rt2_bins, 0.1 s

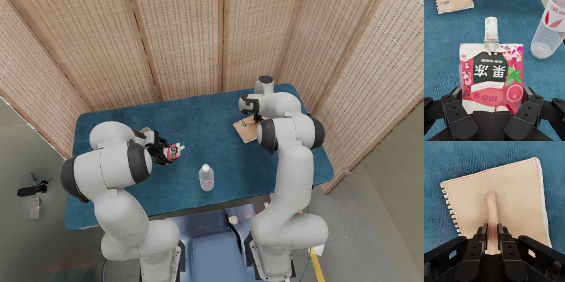R 673 -287 40, -1 0 -100, -98 -17 1, 13. L 438 196 120, 2 -68 -73, -100 -4 1, 72. Camera -147 10 1235, 50 -2 -86, -6 -100 -1

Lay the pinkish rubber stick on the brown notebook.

0 128 128 128 128 128 128 255 127 127 128 127 128 129 159
